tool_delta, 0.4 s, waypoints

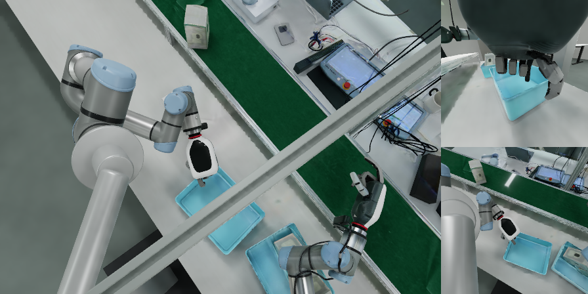R 470 1138 233, -39 -41 82, 62 54 57, 96, tips 39 54 200, 47 167 207, 32 113 125, 3 132 142, -23 143 118. L -91 1400 269, -26 93 -25, 69 0 -72, 69, tips -25 75 200, -30 158 207, -19 114 125, -3 124 104, 16 127 84. Camera 1516, 0 96 27, 100 0 0

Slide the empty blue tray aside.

L513499529500500500506
